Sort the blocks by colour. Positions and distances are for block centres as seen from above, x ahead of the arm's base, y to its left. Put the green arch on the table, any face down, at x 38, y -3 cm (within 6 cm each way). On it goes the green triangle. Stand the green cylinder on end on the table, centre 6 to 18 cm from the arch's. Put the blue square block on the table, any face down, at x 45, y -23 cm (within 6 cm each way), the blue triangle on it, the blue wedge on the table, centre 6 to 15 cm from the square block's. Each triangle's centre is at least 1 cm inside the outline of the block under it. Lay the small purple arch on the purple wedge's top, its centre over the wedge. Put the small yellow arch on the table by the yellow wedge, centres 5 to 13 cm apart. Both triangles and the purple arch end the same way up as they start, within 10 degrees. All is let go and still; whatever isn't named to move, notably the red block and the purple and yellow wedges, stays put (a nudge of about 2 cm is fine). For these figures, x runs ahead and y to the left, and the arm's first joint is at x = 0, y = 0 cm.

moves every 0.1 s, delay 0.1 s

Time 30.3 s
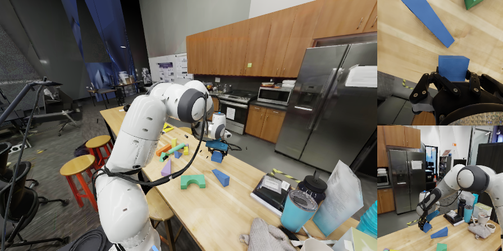C526 R544660434502600500411502546072e486527355

R494493495
R497494497
R499497498
hold
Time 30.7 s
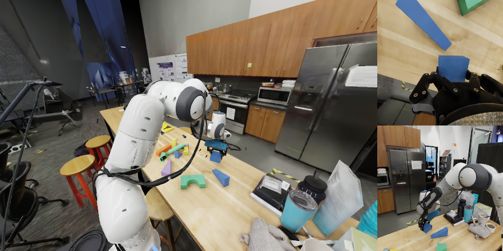C526 R542657432500600500411501546072e485526354

R501502500
R501503501
R501502502
R501502502
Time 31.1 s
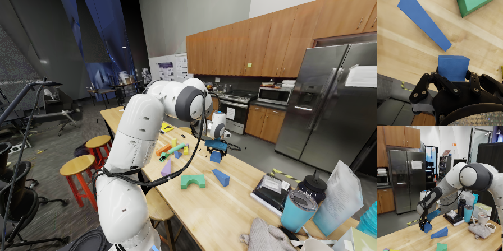C526 R542657432500600500411500545072e485525354

R502502502
R502502502
R502502502
R502502502
R503492491501495500490
R505481480501490500490
R506474467500487500490
R505470457500485500490
